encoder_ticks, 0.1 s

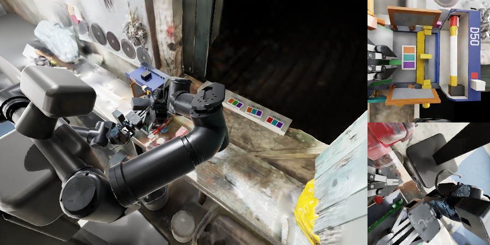R joints 77 -156 -61 -103 -34 2 58, 343 15 100, -33 23 -92, 53 85 2, 0. L joints 2 36 -50 -111 11 -17 54, 424 120 109, 98 0 21, 0 -100 1, 10. Camera 12 -461 824, 48 41 -77, 65 -76 0
2920,278,1353,875,1658,2076,2713,0,2069,2463,1483,782,2169,1859,2666,10

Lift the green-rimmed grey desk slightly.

2920,278,1353,875,1658,2076,2713,0,2068,2464,1484,777,2176,1868,2666,0
